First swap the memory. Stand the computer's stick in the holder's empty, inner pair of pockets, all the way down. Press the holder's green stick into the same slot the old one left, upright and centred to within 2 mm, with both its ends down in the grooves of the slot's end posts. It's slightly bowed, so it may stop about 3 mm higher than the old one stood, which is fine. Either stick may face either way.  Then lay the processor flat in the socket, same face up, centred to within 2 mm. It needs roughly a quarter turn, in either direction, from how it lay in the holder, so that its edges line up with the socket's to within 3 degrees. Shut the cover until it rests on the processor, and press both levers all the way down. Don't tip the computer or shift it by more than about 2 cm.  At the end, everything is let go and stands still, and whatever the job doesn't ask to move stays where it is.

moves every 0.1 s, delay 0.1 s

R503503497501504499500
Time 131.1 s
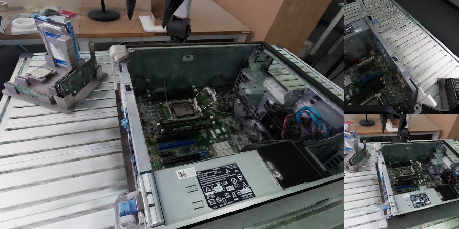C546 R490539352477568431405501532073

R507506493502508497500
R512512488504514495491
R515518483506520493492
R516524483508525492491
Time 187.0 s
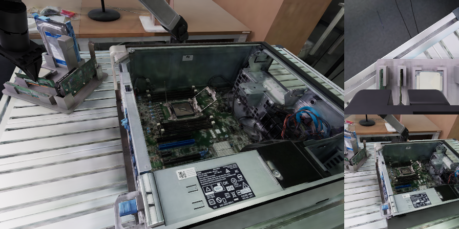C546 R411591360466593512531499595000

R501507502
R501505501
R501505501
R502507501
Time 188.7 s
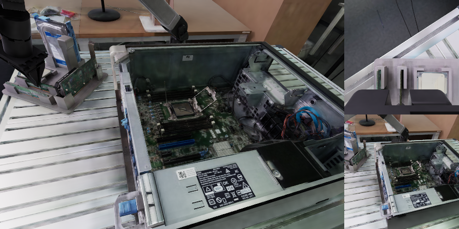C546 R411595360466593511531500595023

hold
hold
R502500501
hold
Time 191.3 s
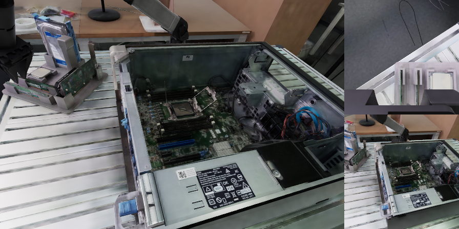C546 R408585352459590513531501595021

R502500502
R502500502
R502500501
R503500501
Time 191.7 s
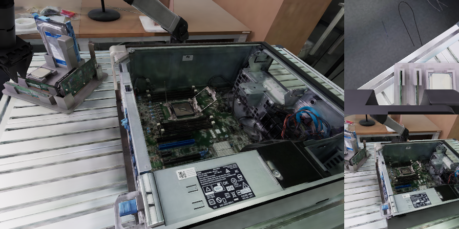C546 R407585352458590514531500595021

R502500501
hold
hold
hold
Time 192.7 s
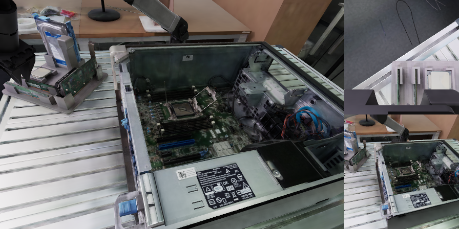C546 R410590353461590517531496595021

R496508492497499503500
R493502491496499504500
R493500492496499504500
R495502494496499504500
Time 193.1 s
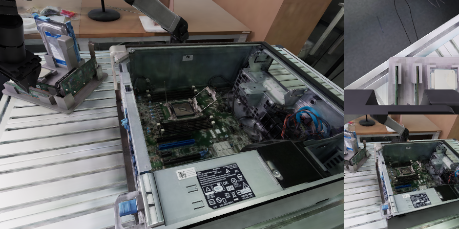C546 R410594353461590517531496595021

R496503495497499503500
R496501495497499503500
R493493493496499504500
R493492493496499504500
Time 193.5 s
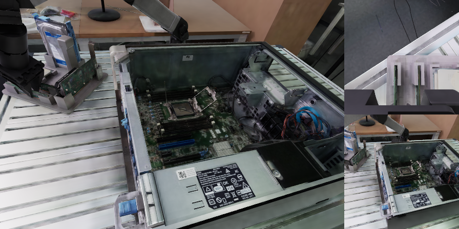C546 R410598353461590517531496595021

R495492495497499503500
R496492496497499503500
R497492496497499503500
R497492496497499502500
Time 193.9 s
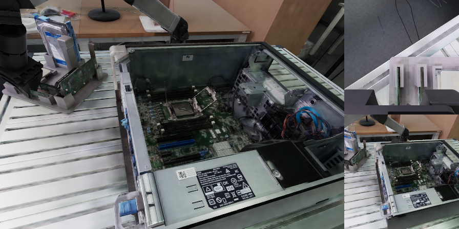C546 R410598352460590516531497595021

R497490496498500502500
R497491497
R497491497498500502500
R497491497
R497491497
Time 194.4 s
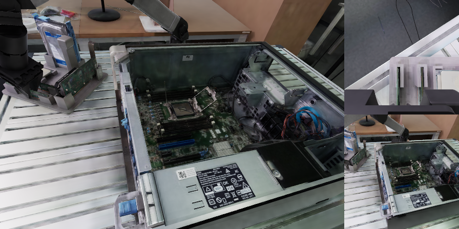C546 R409598352460590516531497595021

R499494498
R499497498
hold
hold
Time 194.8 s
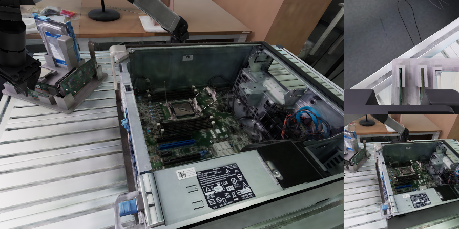C546 R409595352458590514531499595021

R501502500
R502503501
R502503501
R502503501
R502503501
R502503501
R502503501
R502503501
R501503501
R501503502
R501503501
R501503501500500499480
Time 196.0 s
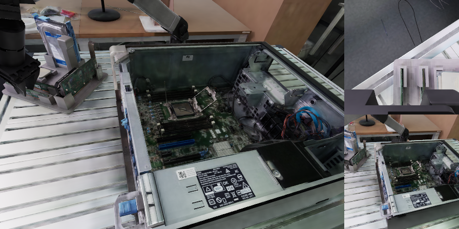C546 R409595351458589514531500595021

R501503501500500499480
R501503501500500499492
R500503500
R500503500
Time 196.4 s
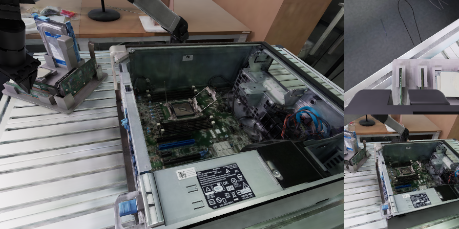C546 R409595352458590515531499595000

R500503500
R500503500
R500502500
R501499500
R501496500
R501492500
R501489500
R501486500
R501482500
R501480500
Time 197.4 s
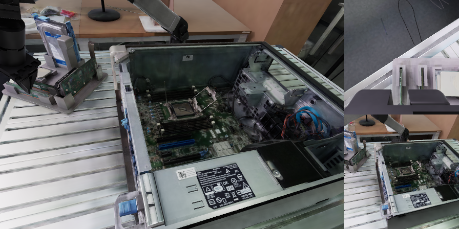C546 R409594351459590514531499595000

R500479500
R500478501
R500476501
R500476501
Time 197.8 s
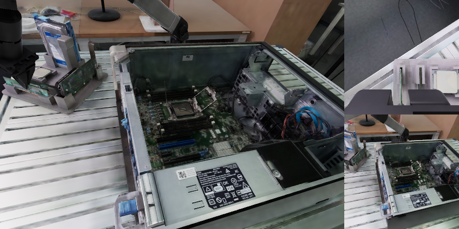C546 R409589351459590514531500595000

R500475501
R500483502
R501493504
R503503505504500498500
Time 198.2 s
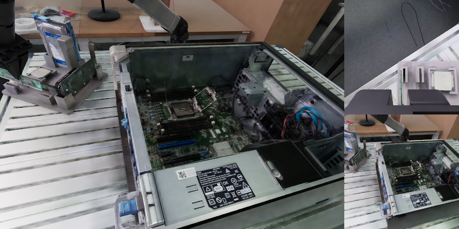C546 R408582350457589511530503595000

R502505505504500498500
R500504504503500499500
R500503503
R500503503
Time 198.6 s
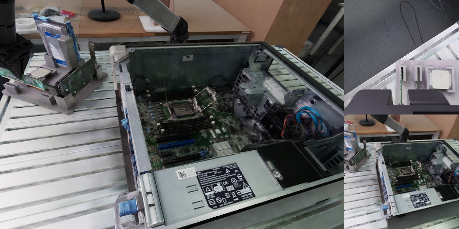C546 R409583351459590513530501595000

R499501502
R498500501
R498499501
R499499502
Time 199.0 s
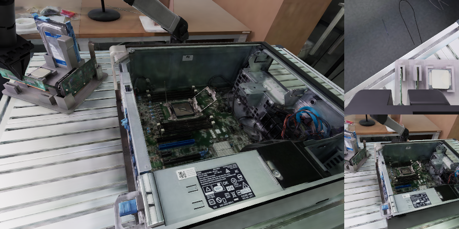C546 R409583351459590513531500595000

hold
hold
hold
hold
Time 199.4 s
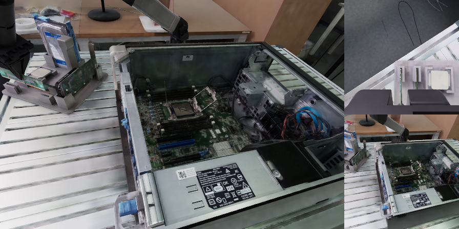C546 R409583351458590514531499595000

hold
hold
R499498499
R499497498
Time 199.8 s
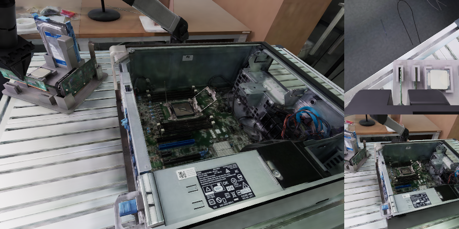C546 R410584352459590515531498595000

R499496498
R499485499497500503500
R500473499496500505500
R501451500493500509500
R499429499489500513500
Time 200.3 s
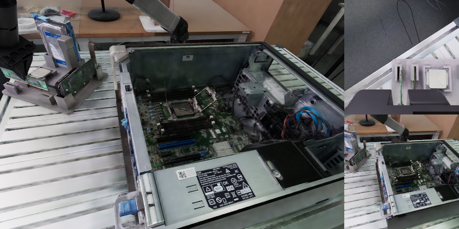C546 R410583352459590515531498595000

R499416498487500516500
R499412497487500517500
R511422495488498515500
R523432493490496512500
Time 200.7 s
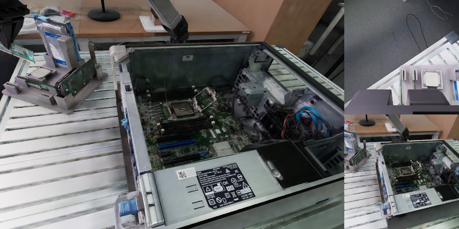C546 R410556353445583503530516594000

R535452490493494507500
R540466487496493504500
R542480488497493501500
R542491489499493499500
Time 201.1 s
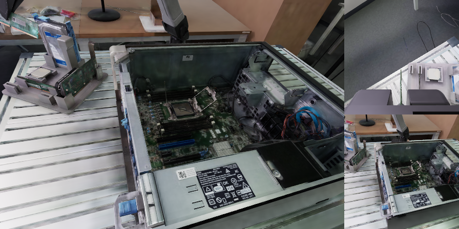C546 R423543349440579494520522595000

R543496490500494498500
R543495489499494498500
R530493492498497499500
R531493493498497499500
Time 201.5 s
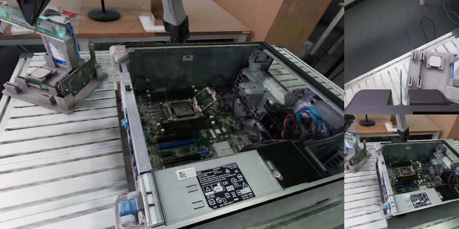C546 R435544346442581491513520597000

R534494494498496499500
R542496494499495498500
R533495494499496498500
R533494492498496498500
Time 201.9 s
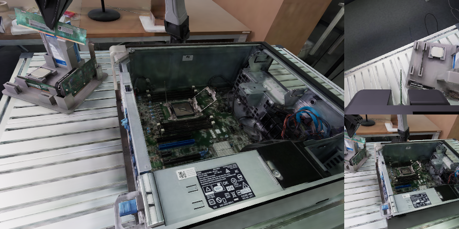C546 R447543343444582487506520598000

R535496495499497497500
R543497496500496497500
R534496498500497497500
R536496497500496497500
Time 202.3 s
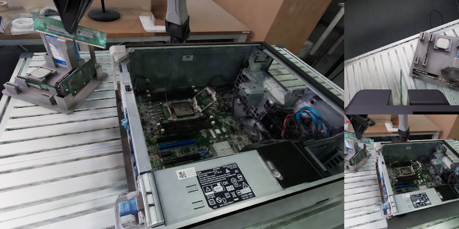C546 R458543340447583483499520598000

R536497497501496497500
R542499497501496496500
R533498499501497497500
R535498499501497497500
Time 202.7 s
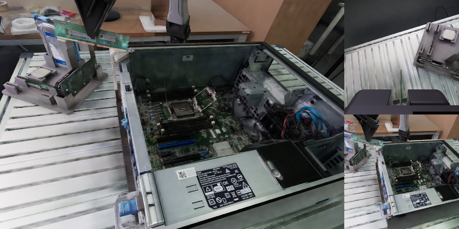C546 R469543337449584480493519598000

R536497499501497497500
R542497497501496496500
R533497499500497497500
R534495497500497497500
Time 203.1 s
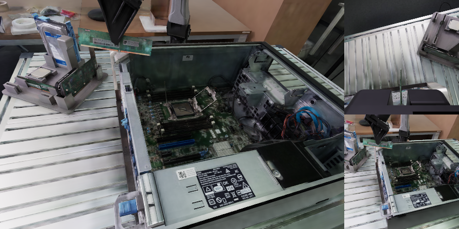C546 R481544334453586479487517598000

R535495496500497497500
R541494495500496496500
R532495495499497497500
R532500494501497497500
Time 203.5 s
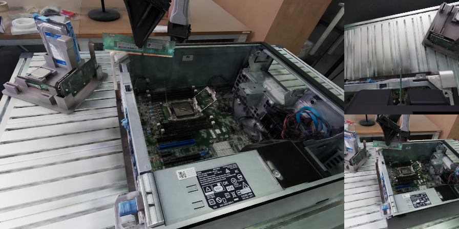C546 R492542333456586475481518597000

R534505493503497496500
R540507491503496496500
R532508492503497497500
R531516494505497496500
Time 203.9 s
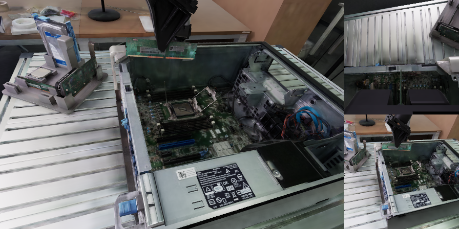C546 R503543330459587474475517595000

R529521493507498496500
R533526491508498496500
R532535491510499496500
R529541493512500497500
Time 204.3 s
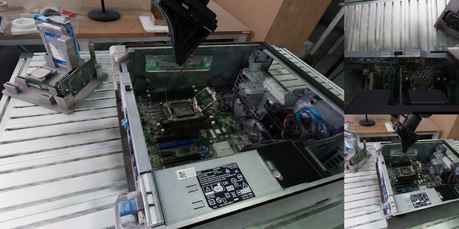C546 R511550328460589478472511595000

R522544495513501497500
R513531496509502497500
R511531497508502497500
R512530497506502497500
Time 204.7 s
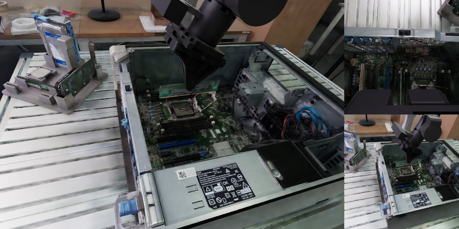C546 R515561327461591489472500596000

R513535497507502497500
R512539497506501497500
R510538498505501498500
R508532498503502498500
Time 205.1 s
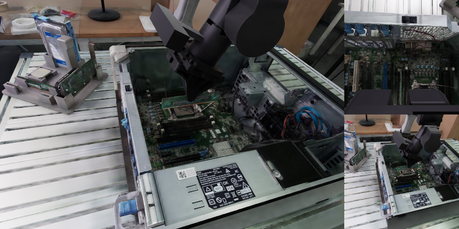C546 R517570327461592494472494596000

R507525495501502498500
R507519494
R506518496
R506519497
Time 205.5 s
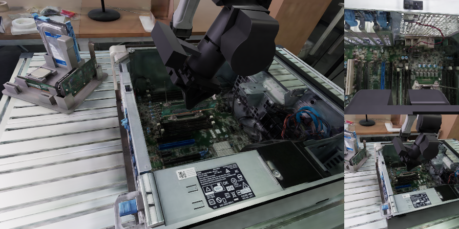C546 R517574326461592494472494596000

R505520499
R505519498
R506518498
R506516497
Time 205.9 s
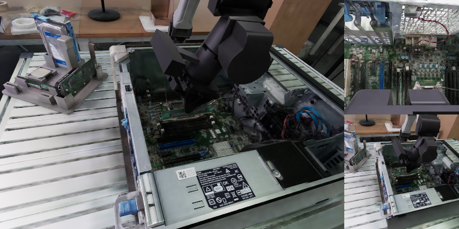C546 R517578326461592495472494596000

R506513498
R506511498
R505510499
R505510500
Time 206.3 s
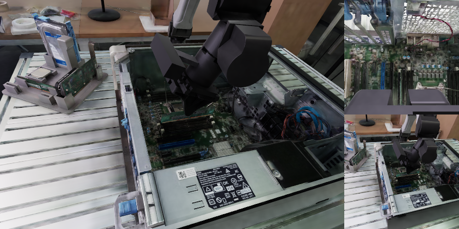C546 R517578326461592494472495596000

R505510500
R505509501
R504507501
R502503500
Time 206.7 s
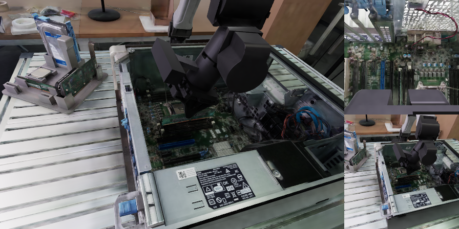C546 R519581326462593496473494596000

hold
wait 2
R500502500
R500505500
R501508500
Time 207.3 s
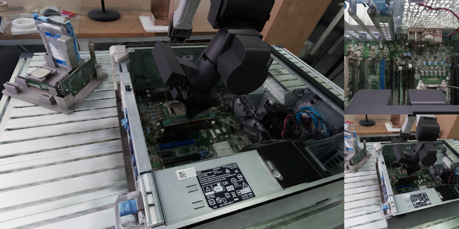C546 R519581326463593496473494596000

R502510501
R502507500
R501504499
hold
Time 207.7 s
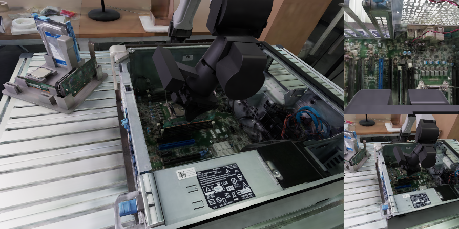C546 R519584326463593496473493596000

hold
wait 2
R500501500
R500502500
R501503500
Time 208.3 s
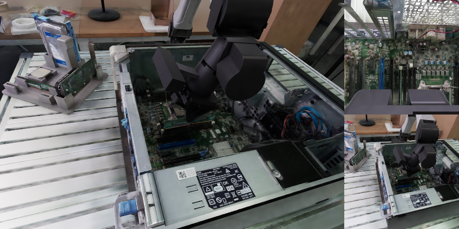C546 R519584326463593496473494596000

R501504499
R501504500
R500504502
R500503503
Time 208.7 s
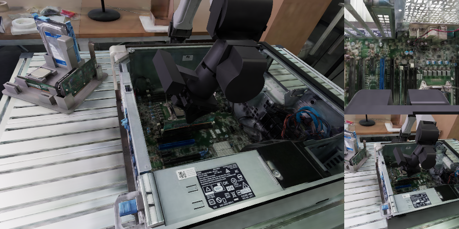C546 R519585326463593496473494596000

R499502504
R500500501
R500499499
R500500498
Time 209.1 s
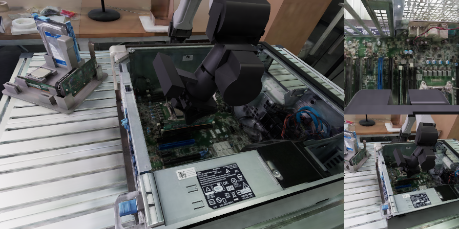C546 R519587326463593496473493596000

R499500497
R499501498
R498502499
R497503499
R496504500
R500500500
R500500500
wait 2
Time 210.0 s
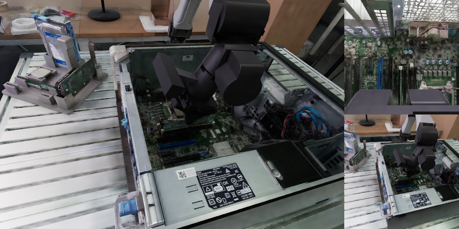C546 R520587326463593496473493596000

R499497500
R499493500
R499492500501500498500
R499491500501500495500
R499490499502500494500
R500491499502499493500
R498493500502499495500
R498495502502499497500
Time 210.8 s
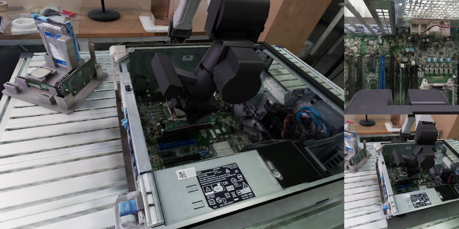C546 R520585326468595497474495596000

R499495502
R499495502
R498495501
R498496500
